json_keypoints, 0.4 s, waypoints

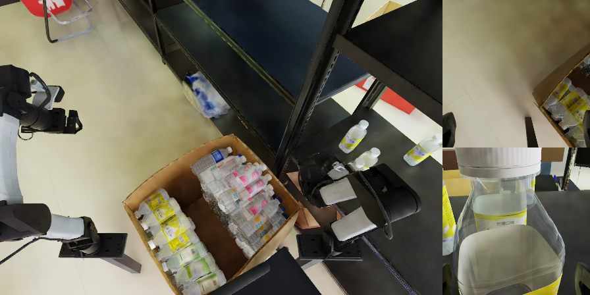R 233 -493 85, 42 -90 -10, -91 -42 0, 91. L 274 446 304, 46 1 -89, 0 -100 -2, 98. Camera -194 -25 914, 54 0 -84, 1 -100 1
{"right": {"points": [183.6, -384.3, 96.9, 283.7, -469.8, 85.2, 183.1, -515.9, 84.8]}, "left": {"points": [219.3, 444.5, 411.0, 273.7, 387.1, 303.1, 274.2, 505.3, 305.2]}}

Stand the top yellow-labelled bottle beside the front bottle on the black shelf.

{"right": {"points": [184.1, -383.1, 103.4, 284.8, -468.0, 91.0, 183.6, -514.9, 91.5]}, "left": {"points": [219.3, 444.5, 411.1, 273.8, 387.1, 303.2, 274.3, 505.3, 305.4]}}
